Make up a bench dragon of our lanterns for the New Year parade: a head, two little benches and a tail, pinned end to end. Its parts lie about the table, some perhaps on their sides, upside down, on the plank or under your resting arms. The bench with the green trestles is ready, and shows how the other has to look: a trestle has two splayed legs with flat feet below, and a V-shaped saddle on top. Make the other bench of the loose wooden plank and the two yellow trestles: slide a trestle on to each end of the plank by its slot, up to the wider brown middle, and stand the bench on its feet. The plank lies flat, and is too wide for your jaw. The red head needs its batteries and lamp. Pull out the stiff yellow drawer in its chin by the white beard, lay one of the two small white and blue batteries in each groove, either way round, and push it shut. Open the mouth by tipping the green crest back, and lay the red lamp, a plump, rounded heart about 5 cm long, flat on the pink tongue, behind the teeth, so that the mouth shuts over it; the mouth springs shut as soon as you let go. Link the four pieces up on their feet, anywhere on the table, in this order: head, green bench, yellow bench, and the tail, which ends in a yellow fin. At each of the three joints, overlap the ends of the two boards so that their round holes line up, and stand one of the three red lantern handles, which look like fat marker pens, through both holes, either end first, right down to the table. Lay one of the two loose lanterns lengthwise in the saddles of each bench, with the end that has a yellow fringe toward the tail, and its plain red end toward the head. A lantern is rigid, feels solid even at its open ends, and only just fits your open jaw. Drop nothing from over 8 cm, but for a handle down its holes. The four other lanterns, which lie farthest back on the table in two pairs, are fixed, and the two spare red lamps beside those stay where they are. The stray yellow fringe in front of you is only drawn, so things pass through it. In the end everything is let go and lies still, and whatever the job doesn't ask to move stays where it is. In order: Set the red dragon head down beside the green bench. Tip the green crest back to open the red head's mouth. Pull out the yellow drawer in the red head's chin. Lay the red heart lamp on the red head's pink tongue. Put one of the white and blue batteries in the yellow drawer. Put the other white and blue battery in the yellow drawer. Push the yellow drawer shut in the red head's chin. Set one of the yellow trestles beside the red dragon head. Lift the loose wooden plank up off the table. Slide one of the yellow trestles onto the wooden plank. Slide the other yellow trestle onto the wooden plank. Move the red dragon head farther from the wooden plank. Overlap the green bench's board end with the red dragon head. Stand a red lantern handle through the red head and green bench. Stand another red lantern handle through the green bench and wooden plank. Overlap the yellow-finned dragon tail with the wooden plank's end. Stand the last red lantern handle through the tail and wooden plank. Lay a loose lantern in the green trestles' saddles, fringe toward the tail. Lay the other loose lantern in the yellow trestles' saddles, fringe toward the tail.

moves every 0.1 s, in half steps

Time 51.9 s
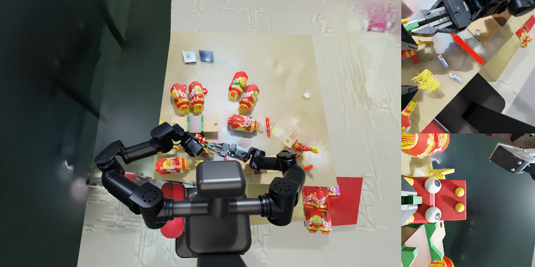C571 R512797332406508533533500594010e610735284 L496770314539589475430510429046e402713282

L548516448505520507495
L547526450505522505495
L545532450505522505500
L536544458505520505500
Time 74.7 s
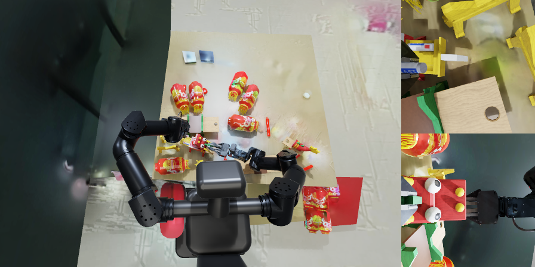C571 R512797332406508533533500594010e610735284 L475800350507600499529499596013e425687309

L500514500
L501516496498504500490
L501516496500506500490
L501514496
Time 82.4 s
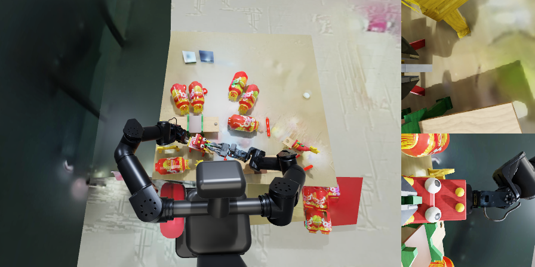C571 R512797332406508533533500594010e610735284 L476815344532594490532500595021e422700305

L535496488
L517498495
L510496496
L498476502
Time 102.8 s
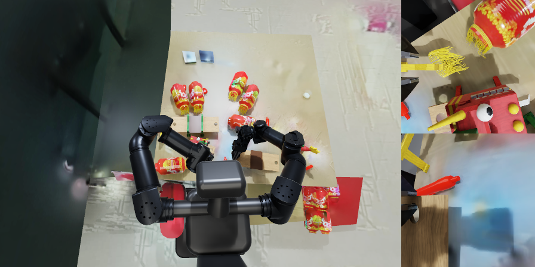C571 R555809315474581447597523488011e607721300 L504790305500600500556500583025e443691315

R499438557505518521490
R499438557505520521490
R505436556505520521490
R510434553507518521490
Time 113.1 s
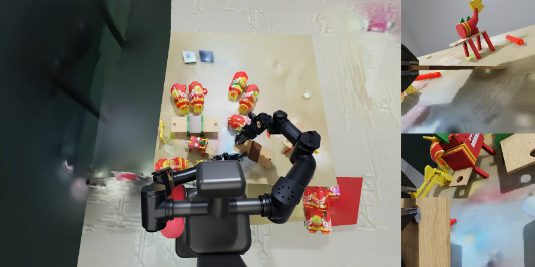C571 R557786333441572463581550470021e616713298 L574801320584538538453587516006e452754267

R517450495
R519422493
R516448497
R521474503503498493500e510436515
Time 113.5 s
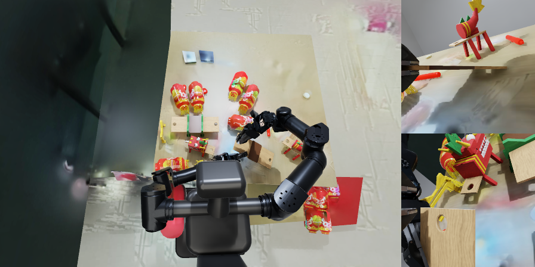C571 R558776332441571463580551470021e621701300 L574801320584538538453587516006e452754267

R517492505501500494500
hold
Re503506495
Re505512493
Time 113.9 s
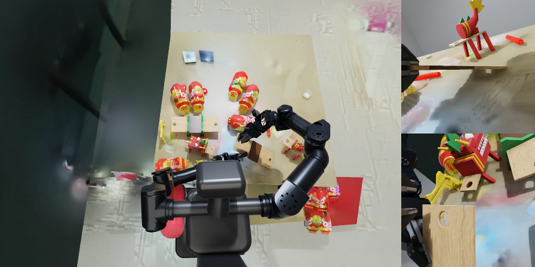C571 R559775333442572463581550470021e621697301 L574801320584538538453587516006e451754267

Re505514491
Re505512491
Re505512491
L475486506
L449470510
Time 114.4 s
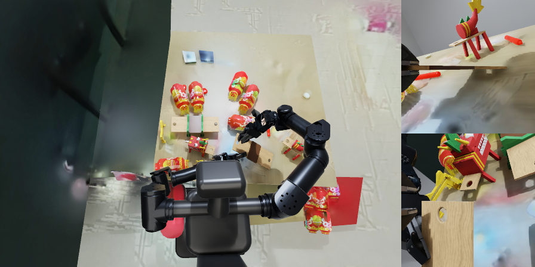C571 R559776332442572463581550470021e621697301 L570800319584539537453587516006e449754267

L436462518
L461472512
L461474512
L449466510
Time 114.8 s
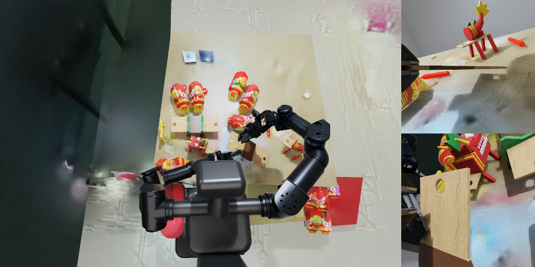C571 R559776332442572463581550470021e621697301 L560794321584539537453587516006e439751267

L434462521
L461474512
L461476512
L449470510
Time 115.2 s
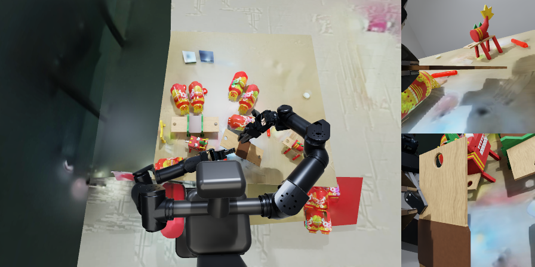C571 R559776332442572463581550470021e621697301 L550789323584539537453587515006e429748267

L432464521
L459474513
L461474512
L449470510
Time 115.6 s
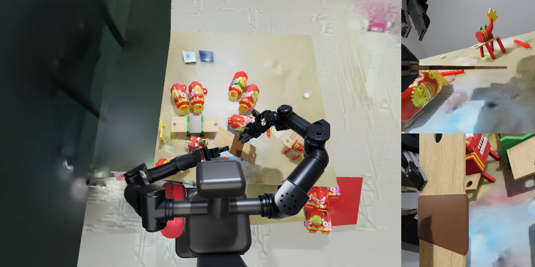C571 R559776332442572463581550470021e621697301 L542785325585539537453587515006e422744266

L432466521
L459476513
L461474512
L449468510
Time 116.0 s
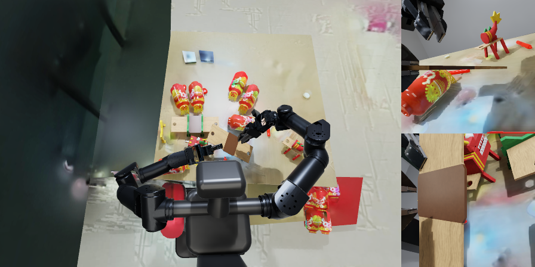C571 R559776332442572463581550470021e621697301 L532780327585539537454587515006e413739265

L432466521
L459476513
L461476510
L449468510
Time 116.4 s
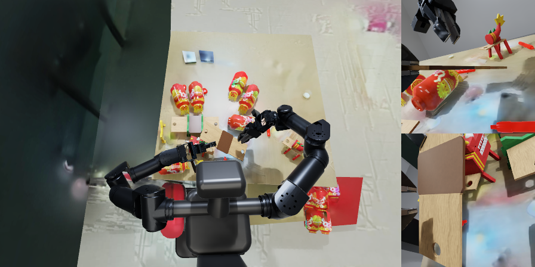C571 R559776332442572463581550470021e621697301 L520775330585539537454587515006e405732264

L432466521
L460476515
L459478511
L449470510
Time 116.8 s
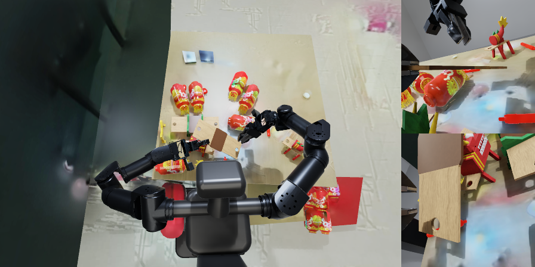C571 R559776332442572463581550470021e621697301 L510770332585538537454587515006e399724262

L432466519
L459476513
L459478513
L449470510
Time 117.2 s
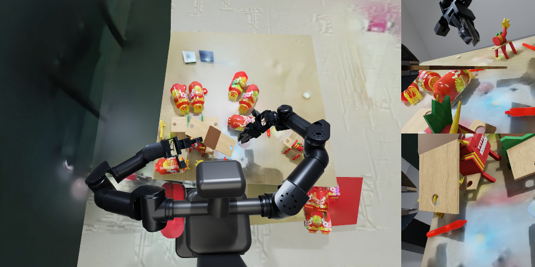C571 R559776332442572463581550470021e621697301 L500765334585538537454587515006e394717260

L432464519
L459478513
L458480515
L445472513
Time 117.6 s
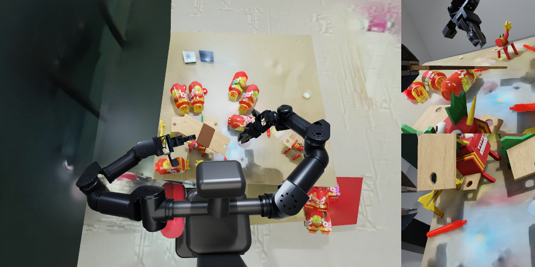C571 R559776332442572463581550470021e621697301 L490760336585538536454587516006e390710258

L434470521
L456478515
L465482512
L467482509
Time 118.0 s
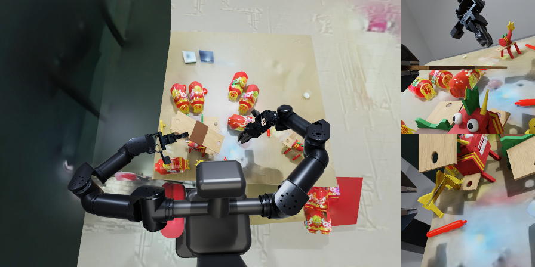C571 R559776332442572463581550470021e621697301 L482757338585538537454587516006e388704257

L465484512
L473486510
L479488507
L483488507
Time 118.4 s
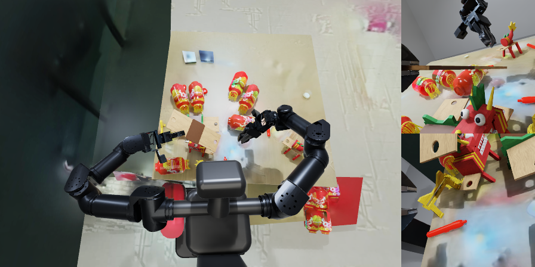C571 R559776332442572463581550470021e621697301 L477754339585538537453587516006e386701256

L485490506
L485492506
L485492506
L487492506
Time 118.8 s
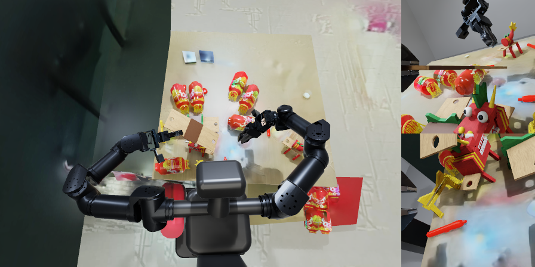C571 R559776332442572463581550470021e621697301 L474753340584539537453587516006e386699255

L489492506
L492494503
L496496503
L498496502
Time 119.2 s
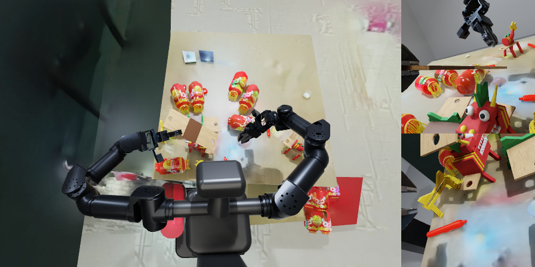C571 R559776332442572463581550470021e621697301 L473753340584539537453587516006e386699255

L500496502
L500496502
hold
R495504493502496498500e498500502
R484520474503484491500e491502508
R469536448502468486500e480506515
R458548428505456479500e471510521
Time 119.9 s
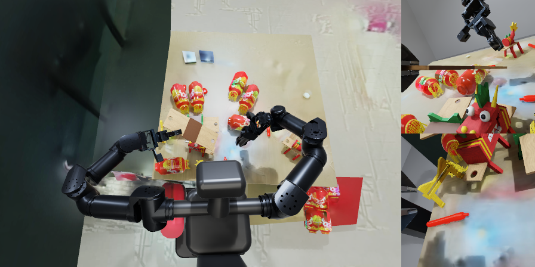C571 R557780328451577458587544480021e619697302 L473752340584538537453587516006e386699255

R452556413510444474500e465512524
R447554407516436475500e458514527
R441548410523432478500e452514528
R438538417530430483500e450514526
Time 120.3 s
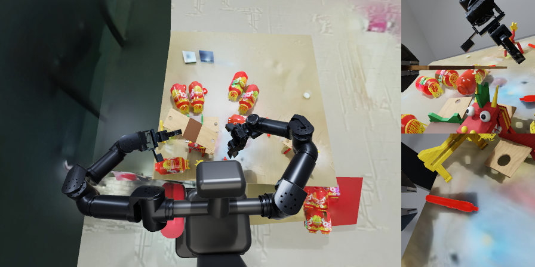C571 R547793310492591459592522531021e609700308 L473752340584538538453587516006e386699255

R433524422535432490500e449514524
R428510428536436498500e451514520
R425498435535444505500e452514518
R426488441532452511500e456512515
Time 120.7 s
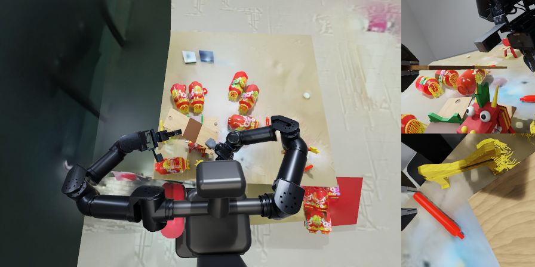C571 R532795299506599487570505571021e600702313 L473752340584538538453587516006e386699255

R435482448527460514500e463510512
R451482457520472511500e471508509
R469488471511484506500e483506505
R487496484503494504500e492504501
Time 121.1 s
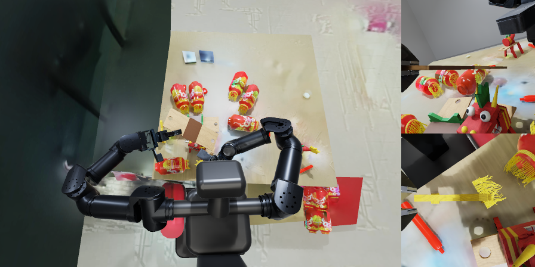C571 R524792292501600500557500582021e594703314 L473752340584538538453587516006e386699255

R497500494
hold
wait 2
L512500502497500492495e505512507
L543498505489504471495e516544524
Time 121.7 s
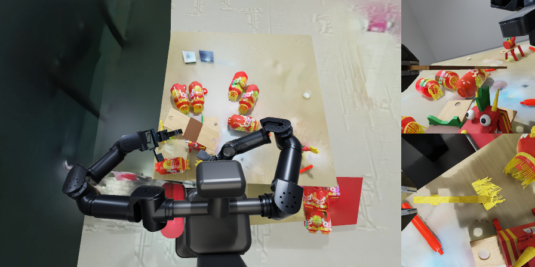C571 R523792292500600500557500582021e594704314 L475751341587534537459590515006e387701256

L579494510480506449495e533578543
L595490511474506439495e547592551
L589488512477508445495e550584549
L560492509484506464495e540556532
